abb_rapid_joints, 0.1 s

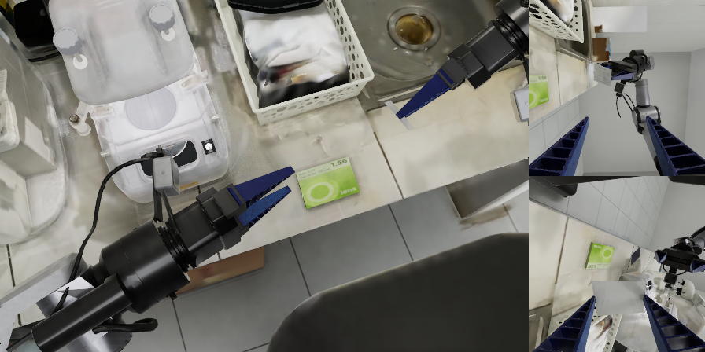R joints -53 -72 40 -63 -137 96 70, 358 -242 135, -23 79 -57, -28 50 82, 63. L joints -38 68 -62 -125 29 -16 -24, 305 -40 172, 29 -96 0, 0 0 100, 74. Camera 142 39 724, 31 -10 -95, -31 -95 0
T_ROB_R: MoveAbsJ [-52.9,-72.0,40.3,-63.1,-136.7,96.4,69.7], vmax, fine, tool0;
T_ROB_R: g_MoveTo 63.1;
T_ROB_L: MoveAbsJ [-37.7,67.6,-61.7,-124.7,29.3,-16.2,-23.8], vmax, fine, tool0;
T_ROB_L: g_MoveTo 74.3;

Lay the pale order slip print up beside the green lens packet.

T_ROB_R: MoveAbsJ [-47.7,-66.9,38.8,-67.6,-146.2,92.5,74.3], vmax, fine, tool0;
T_ROB_R: g_MoveTo 56.1;
T_ROB_L: g_MoveTo 73.9;
